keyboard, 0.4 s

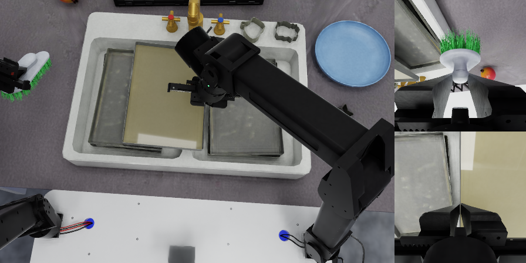R 23 699 304, -11 98 16, -99 -12 5, 2. L -355 600 328, 22 83 51, -92 0 40, 23. Camera 816, 1 95 31, 100 -1 0

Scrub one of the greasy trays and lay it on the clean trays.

R> x2 L> x23
